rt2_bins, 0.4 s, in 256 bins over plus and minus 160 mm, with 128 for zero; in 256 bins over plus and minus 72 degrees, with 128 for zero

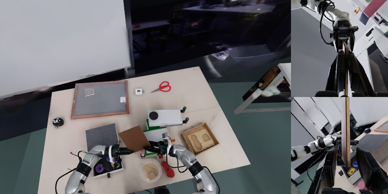R 288 -8 207, 12 98 13, 81 -3 -59, 31. L 266 63 181, 6 -100 6, 80 1 -60, 5. Camera 73 -4 1067, 50 1 -87, 3 -100 1

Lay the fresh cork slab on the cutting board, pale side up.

0 128 128 128 128 128 128 170 128 128 128 128 128 128 255
